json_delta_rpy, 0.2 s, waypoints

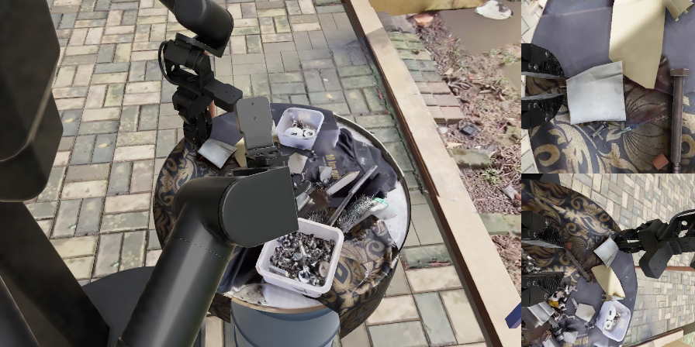R 337 22 188, -12 70 -70, 98 17 0, 31. L 227 283 27, 1 0 -100, -60 -80 -1, 20. Camera 327 -510 824, 4 64 -77, 100 -6 0

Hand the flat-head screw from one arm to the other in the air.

{"right": {"position": {"x": -0.1, "y": -0.3, "z": 0.0}, "rotation": {"roll": 0.0, "pitch": -0.1, "yaw": 0.0}, "grip": 0.28}, "left": {"position": {"x": -0.9, "y": -0.3, "z": -6.7}, "rotation": {"roll": -0.1, "pitch": 0.3, "yaw": 0.1}, "grip": 0.18}}
